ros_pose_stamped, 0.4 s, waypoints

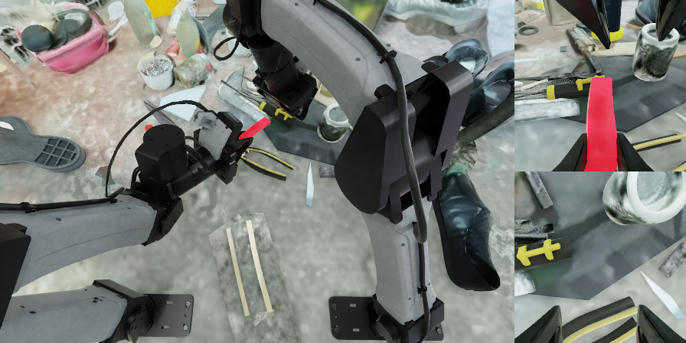R 386 -62 126, 6 -32 -95, -73 -66 18, 50. L 328 38 99, 68 -67 -30, -70 -71 2, 19. Camera 56 4 551, 40 1 -92, 1 -100 -1
right_pose: {position: {x: 0.3858, y: -0.0620, z: 0.1261}, orientation: {x: 0.907, y: -0.387, z: 0.093, w: 0.137}}
right_gripper: {position: 0.0496}
left_pose: {position: {x: 0.3283, y: 0.0380, z: 0.0992}, orientation: {x: 0.749, y: -0.299, z: 0.544, w: 0.231}}
left_gripper: {position: 0.0189}

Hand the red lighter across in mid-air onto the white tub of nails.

right_pose: {position: {x: 0.3902, y: -0.0847, z: 0.1390}, orientation: {x: 0.913, y: -0.374, z: 0.103, w: 0.124}}
right_gripper: {position: 0.0501}
left_pose: {position: {x: 0.4011, y: 0.1175, z: 0.1135}, orientation: {x: 0.816, y: -0.201, z: 0.520, w: 0.151}}
left_gripper: {position: 0.0135}
